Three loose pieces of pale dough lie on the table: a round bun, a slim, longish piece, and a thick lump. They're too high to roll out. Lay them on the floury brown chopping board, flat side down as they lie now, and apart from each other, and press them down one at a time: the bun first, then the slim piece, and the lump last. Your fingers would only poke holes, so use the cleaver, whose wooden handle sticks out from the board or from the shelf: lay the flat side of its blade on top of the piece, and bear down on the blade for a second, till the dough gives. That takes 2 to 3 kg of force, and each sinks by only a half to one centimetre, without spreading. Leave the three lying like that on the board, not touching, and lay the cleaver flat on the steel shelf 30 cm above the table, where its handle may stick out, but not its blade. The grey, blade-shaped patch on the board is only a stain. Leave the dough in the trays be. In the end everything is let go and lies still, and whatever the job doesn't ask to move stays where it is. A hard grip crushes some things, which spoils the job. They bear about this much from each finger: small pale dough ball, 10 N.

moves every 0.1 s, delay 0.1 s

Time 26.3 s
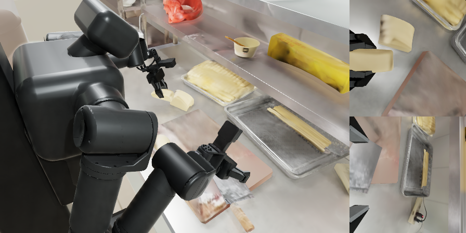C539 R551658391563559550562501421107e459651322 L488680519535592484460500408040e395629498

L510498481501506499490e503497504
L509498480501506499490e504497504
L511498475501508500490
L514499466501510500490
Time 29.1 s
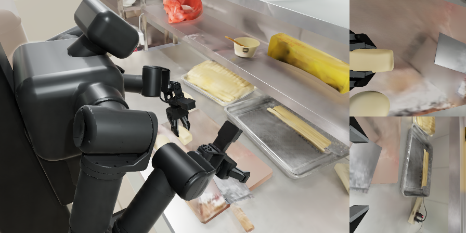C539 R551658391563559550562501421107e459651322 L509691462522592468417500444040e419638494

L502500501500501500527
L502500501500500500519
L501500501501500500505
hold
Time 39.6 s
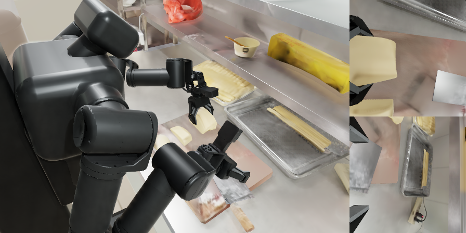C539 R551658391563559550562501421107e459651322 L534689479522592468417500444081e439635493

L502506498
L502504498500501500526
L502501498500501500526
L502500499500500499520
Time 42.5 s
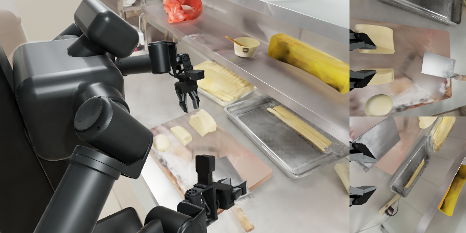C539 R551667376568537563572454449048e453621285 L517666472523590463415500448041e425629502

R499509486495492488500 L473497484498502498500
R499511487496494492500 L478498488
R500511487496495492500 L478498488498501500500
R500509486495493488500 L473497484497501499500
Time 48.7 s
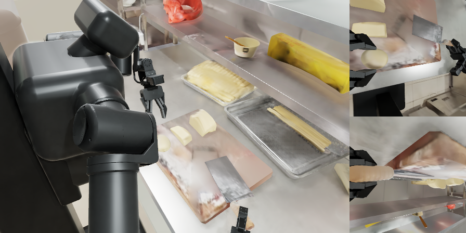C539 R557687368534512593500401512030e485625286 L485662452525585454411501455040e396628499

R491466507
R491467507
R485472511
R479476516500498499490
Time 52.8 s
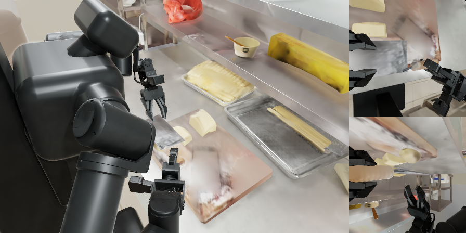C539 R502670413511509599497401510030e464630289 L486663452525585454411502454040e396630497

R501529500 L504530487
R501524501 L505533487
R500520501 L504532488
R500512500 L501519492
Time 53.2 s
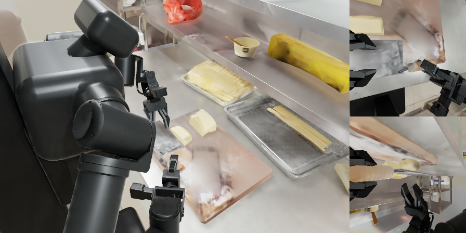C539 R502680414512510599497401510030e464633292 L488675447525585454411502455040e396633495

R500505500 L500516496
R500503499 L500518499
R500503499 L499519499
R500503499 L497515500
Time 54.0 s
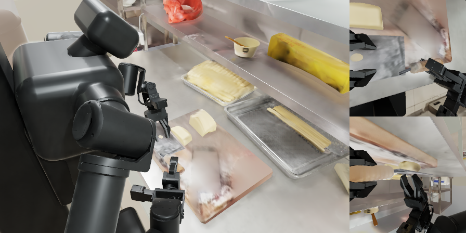C539 R502681414512510599497401510030e464634293 L488684446526584453411503455040e394634492

R500504500 L494511502
R500503500 L494511502
R500503500 L494512503
R500503500 L493512503
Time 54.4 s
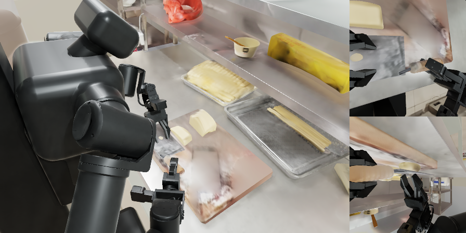C539 R502682414511510599497401510030e464634293 L488685446527584453410504456041e394634492

R500503500 L493513503500499503500
R499502500 L492513503500499503500
L492512503501499504500
L492512503501498504500
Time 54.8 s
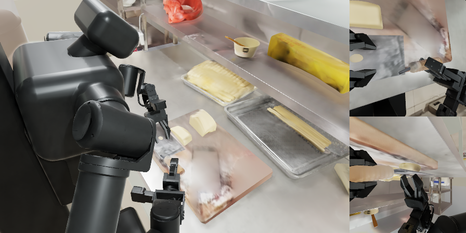C539 R503683414512510599497401510030e465634294 L488685446527584452410504456041e393634492

L493512503501498504500
L492512503500498504500
L492511503500498504500
L492512503501499504500
L492512503501499504500
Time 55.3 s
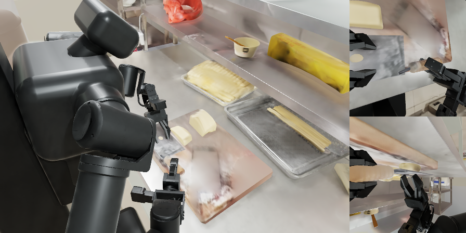C539 R503683414512510599497401510030e465634294 L488685446527584452410504456041e393634492

L493512503501499504500
L493511503501498504500
L492511503500498504500
L492512503500498504500
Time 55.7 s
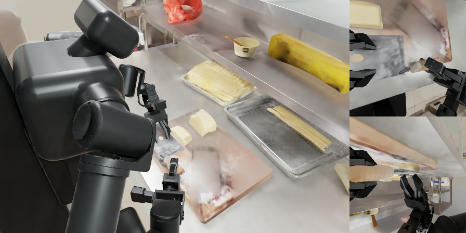C539 R502683414512510599497401510030e464634294 L488685446527584453410504456041e393634492

L493512503501499504500
L493512503501499504500
L492511503501499504500
L492511503500498504500
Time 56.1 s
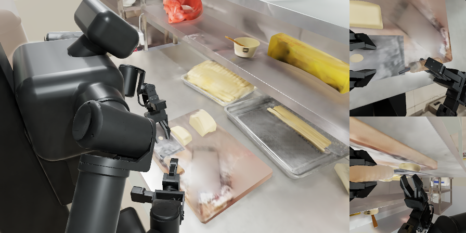C539 R502683414512510599497401510030e464634293 L488685446527584453410504456041e394634492

L493512503500498504500
R500498500 L496497502501498504500
R500495500 L500483500501499504500
R501479500 L503466499
R503463500 L506453499
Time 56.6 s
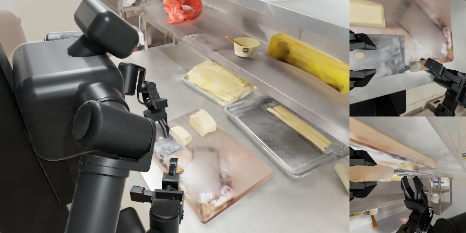C539 R501681413511512599498401512030e465634293 L487680446523585453411499455041e397634493

R517467507502500496490 L517466507501500495500
R531479514503500493490 L530483515502500492500
R531488513503501493490 L527493514502499494500
R531491514503501493490 L527496515502499494500
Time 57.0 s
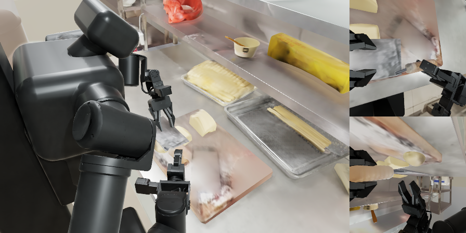C539 R509673417511510599492401511030e469634293 L496670450529584455411506455041e402635495

R533494516503500493490 L531498516502500493500
R533493516503500493490 L530500516501499494500
R528502514503500494490 L525511513501499495500
R524511512503500495490 L522522511501499495500
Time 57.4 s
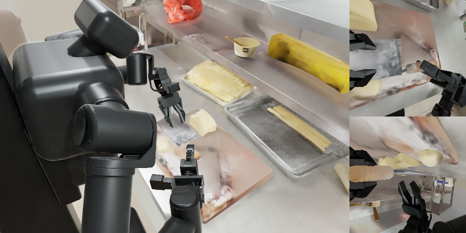C539 R520674423511507599483402509030e475639299 L507672455537582456412516455041e406636494

R520511509503501496490 L515522508
R512509505502501497490 L506522504
R506509503 L502521501
R505508501 L499520500
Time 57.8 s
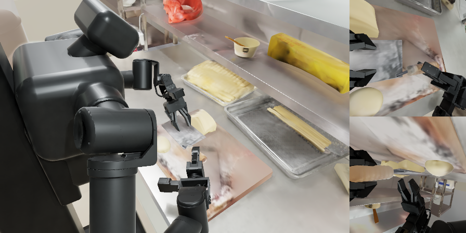C539 R523680425511505599480402507030e479642303 L511680458539581457413518454041e407638493

R505505501 L499513499
R505502500 L498510500
R504501499 L497509500
R504500499 L495509501
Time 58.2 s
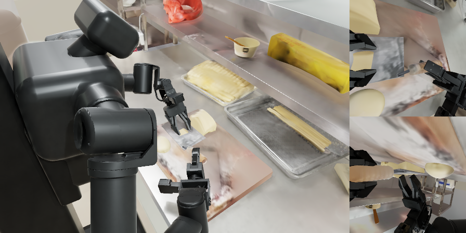C539 R524681425512504599480402506030e479643304 L511684457540581457413519455041e406639492

R504501499 L494510501
R504502499 L494512502
R504501499 L493512502
R503501499 L493512502
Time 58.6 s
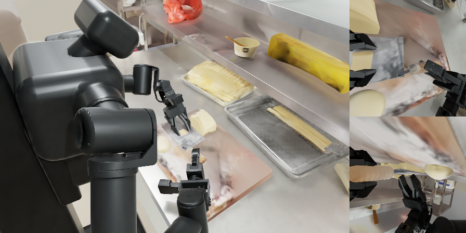C539 R524682425511505599480402507030e479643305 L511685457541580457413520455041e405639491

R504501499 L493513502
R504501500 L492514502
R504501500 L492514502
R503501500 L492514502501499503500
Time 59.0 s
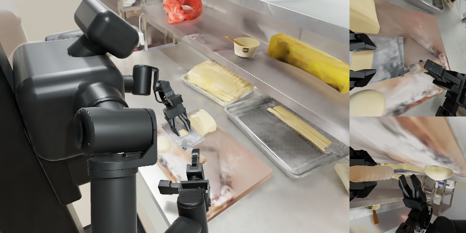C539 R524682425511504599480402506030e479643305 L511685457541580456413521455041e405639491

R503500499 L492514502501499503500
R503500499 L492514502501499504500
R503500499 L492514502501499504500
R503500499 L492514502500499504500
R503500499 L492514503500499504500
R502500499 L492514503500499504500
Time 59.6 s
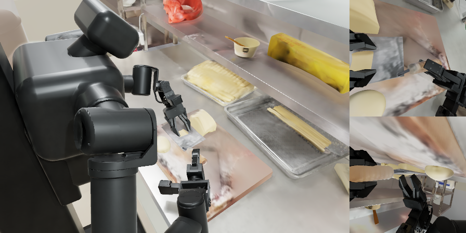C539 R524682425512504599480402506030e479643305 L511685457542580456413521456041e405639491

R502500500 L492514503501499504500
R502500500 L492514503501499504500
R502500499 L492514503501498504500
L492514503501498504500
L492514503501499504500
L492514503501499504500
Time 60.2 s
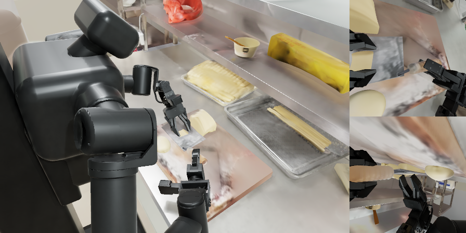C539 R524682425512504599480402506030e479643305 L511685457542580456413521456041e405639491

L492514503501499504500
L492514503501499504500
L492514503500499504500
R502498500 L496499502500498504500
R502496500 L500485501501498504500
R501496499 L502486500
R500478499 L505468498
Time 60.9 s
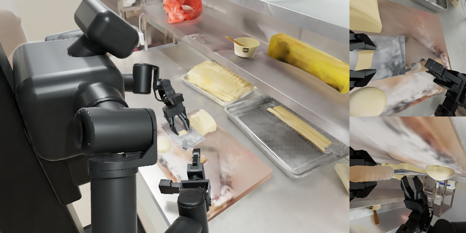C539 R525682425512505599480402507030e479643304 L511682458539582458413518454041e407638493

R499460500 L501454499
R505452508502499501490 L509450507500501499500
R508456516502499502490 L514459515500500501500
R516473523502499503490 L521477524500499503500
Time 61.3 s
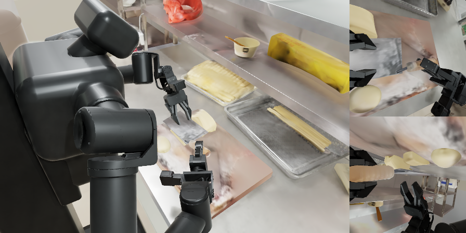C539 R528669427513508599482402510030e482642303 L512666460536582456412515455041e413636496

R519486528502499504490 L526491527499500503500
R521494531501499504490 L526498528499500504500
R511493520502498503490 L516498518
R512493520501499503490 L517498517500500502500
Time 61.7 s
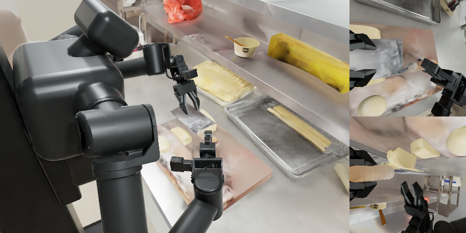C539 R536666436513508599488401510030e489645311 L521664470533583456412511454041e423633499

R516496526500499504490 L520500521499501504500
R521493531502499504490 L525499528499500505500
R512492520502499502490 L516498518499499503500
R509501517501499502490 L515507515499499502500
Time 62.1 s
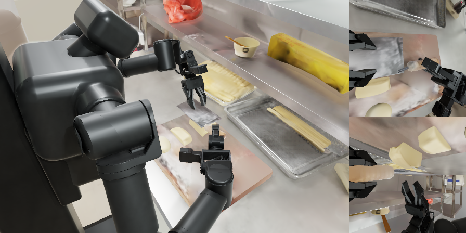C539 R544667444513510599493401511030e495647320 L528664478528585454411505454040e431631500

R511511521501498504490 L516518517499500503500
R513510522501499504490 L516520518499500504500
R506508514 L509521510e510496500
R499510507 L504522503e502500500
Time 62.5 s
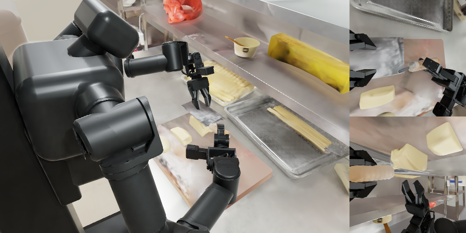C539 R549673450513512598497401512030e499648327 L534672483525585453411501455040e436630499

R496512504 L499522501
R496506503 L499513501
R495503502 L497510499
R494502502 L497510500
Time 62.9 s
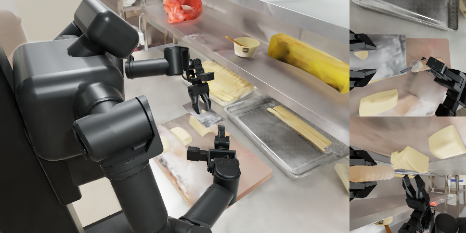C539 R550675451513510599497401511030e500648329 L534678484525585453411501455040e437631498

R495502502 L496510500
R495503502 L495512500
R495503501 L494513500
R495503501 L494513500
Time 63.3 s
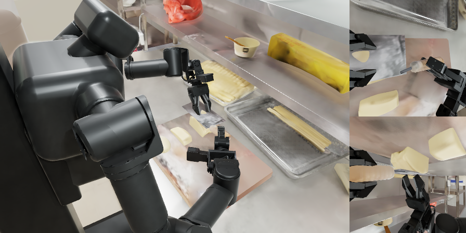C539 R549677451513511599497401511030e500648329 L534679484526584453411502455041e436631498

R496503502 L493514500
R496504502 L493515500
R496502502 L493513500
R496501502 L493514500
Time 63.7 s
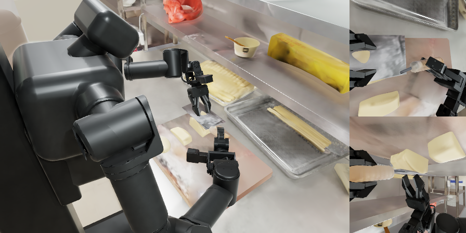C539 R549678451513510599497401511030e500649329 L534680484526584453411503455041e436631498

R496502502 L492515500
R496502502 L492515500
R496501502 L492515500501499503500
R496501502 L492515500501499503500
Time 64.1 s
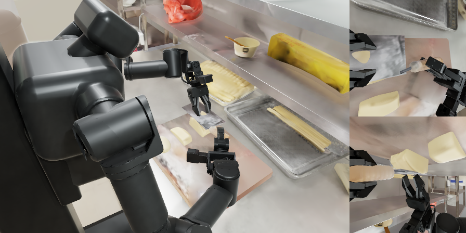C539 R549678451513510599497401511030e500649329 L534680484527584453411504455042e435632498

R496501501 L492515500501499503500
R496501501 L492515500500499503500
R496501502 L492515500500499503500
R496501502 L492515500501499503500
R496501501 L492515500501499503500
R496501501 L492515500501499504500
R496501501 L492515500501499504500
R496501501 L492515500501499504500
R496501501 L492515500501499503500
R496501501 L492515500501499503500
R496501501 L492515500501500503500
R496501501 L492515500500500504500
R496501501 L492515500500499504500
R496501501 L492515500501499504500
R496501501 L492515500501499504500
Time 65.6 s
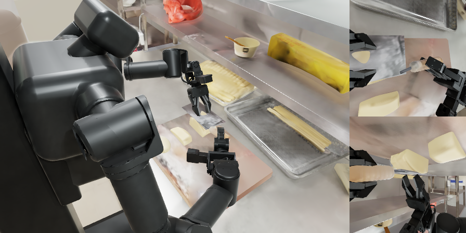C539 R549678451513510599497401511030e500649329 L534680484527584453411504455042e436631498

R496501501 L492515500501499503500
R496500501 L496502500501499503500
R496498501 L500489500501499504500
R497487499 L496473508
R499477497 L494457516
R505465480502503499490 L486458528
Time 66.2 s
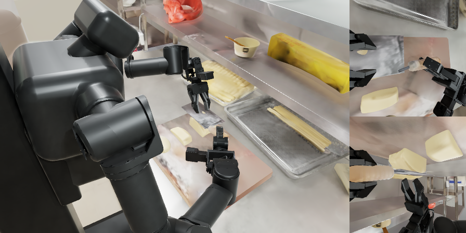C539 R547676451511513599498401513030e499648326 L532671486523585453411500455041e435629501

R510455465503507499490 L481464531
R511462462502507500490 L481474529
R509470467502506499490 L483481525
R508474468502506499490 L483485523e483482514
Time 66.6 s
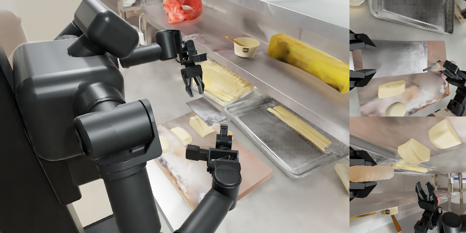C539 R550663437519512597498401512030e495645315 L524660497524585453411500455041e429623506

R507481479502505500490 L489490516e487483512
R506481479502505499490 L489489517
R507476473502505499490 L485487518
R509473468502506499490 L483483524
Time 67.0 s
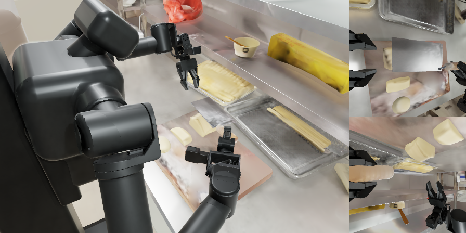C539 R552656428525511596499401512030e490642307 L519655504524585453411500455041e424617510

R507481479501505499490 L489490516
R505481479501504500490 L492493512e491487507
R506476473502505500490 L491493511e490485507
R509473468502507498490 L490491516
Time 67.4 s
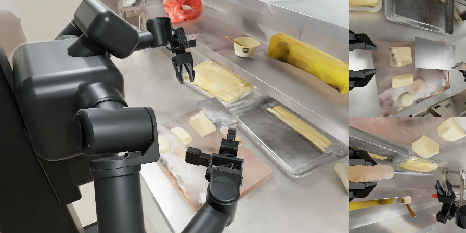C539 R554650418532511594501401511030e486638299 L514652510524585453411500455041e420614512

R506482479502504499490 L494494510
R505481479502504499490 L497497504
R506476474501505499490 L499498501
R508473469501506499490
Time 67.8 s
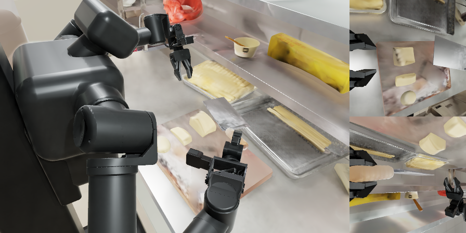C539 R555644408538510592501401511030e482633292 L513650512524585453411501455040e419611514

R505481479501504499490 Le497492503
R505482479501504499490 Le497491504
R505477474502505499490
R507473469502506498490
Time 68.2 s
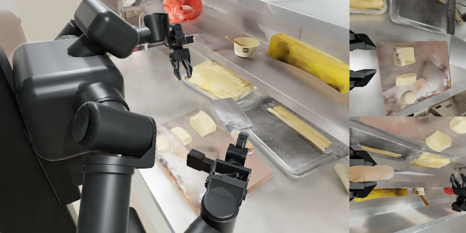C539 R557637398544510589502401510030e476628287 L513650512524585454411501455040e418609514

R505481479501504499490
R505481479501504499490
R505477474501505499490
R506474469501506499490
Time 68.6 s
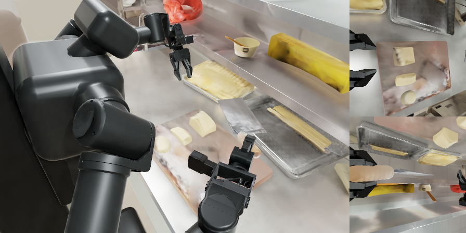C539 R559631388550510586503401510030e470623284 L513650512524585454411501455040e418609514

R504481480501504499490 Le498493503
R506481480501505498490 Le498492503
R509477475502507498490
R512474470502508498490
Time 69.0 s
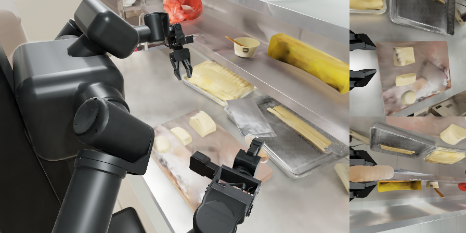C539 R562625378556509582503400509030e464621282 L513650512524585454411501455040e418607515

R508481481501505499490
R515482485500507499490
R523480484501511499490
R528476481502513498490
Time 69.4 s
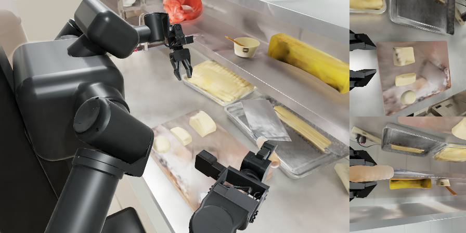C539 R568620370566511575505401509030e462620282 L513650512524585453411501455040e418607515

R530479490502512498490
R535483496501513497490
R532486501501511498490
R531487507502510498490
